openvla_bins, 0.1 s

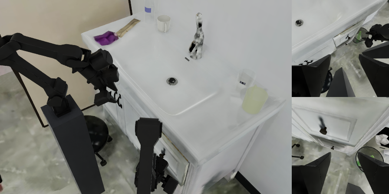R 72 344 1174, 39 14 91, 80 45 -41, 55. L -129 -8 1084, 53 56 64, 2 74 -67, 61. Camera 890, 0 -67 -74

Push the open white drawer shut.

done
